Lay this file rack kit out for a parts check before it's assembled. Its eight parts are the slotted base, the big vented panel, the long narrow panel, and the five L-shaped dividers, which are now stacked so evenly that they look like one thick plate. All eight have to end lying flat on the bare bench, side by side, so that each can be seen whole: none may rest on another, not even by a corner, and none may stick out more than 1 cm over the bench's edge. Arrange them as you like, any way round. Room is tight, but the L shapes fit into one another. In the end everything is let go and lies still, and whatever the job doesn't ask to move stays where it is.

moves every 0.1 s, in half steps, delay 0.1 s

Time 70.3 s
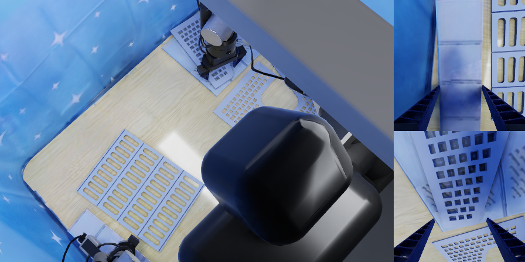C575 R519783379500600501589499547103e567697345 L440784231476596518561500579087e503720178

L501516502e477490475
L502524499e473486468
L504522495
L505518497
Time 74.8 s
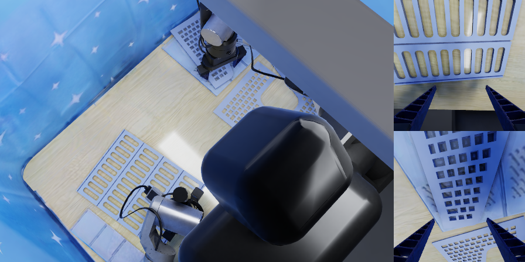C575 R519783379500600501589499547103e567697345 L492784259503600507557492582102e466721196

L503516469485498506500e470490524
L500510483492500503500e482494513
L499504491e492496503
hold
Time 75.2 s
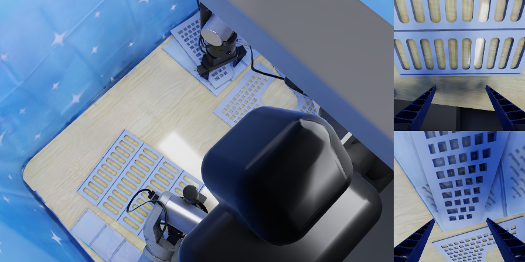C575 R519783379500600501589499547103e567697345 L492786255501600500557499582102e461720200

hold
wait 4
L498506501
L497510502500498503500
L496510501
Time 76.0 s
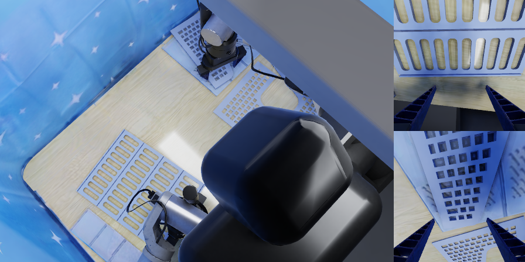C575 R519783379500600501589499547103e567697345 L492786255500600501557499582102e460720200

L500508500e476488512
L500508500e469484515
L494506499
L499506498
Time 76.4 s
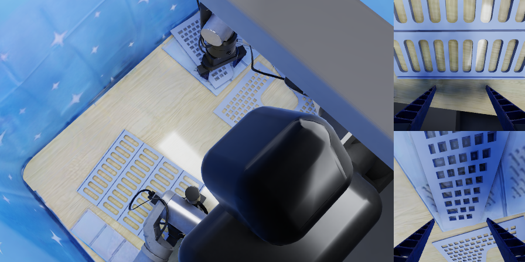C575 R519783379500600501589499547103e567697345 L492788255500600500556500583102e457718202

L499508498
L500508500e482490510
L499506498e478488511
L496506501
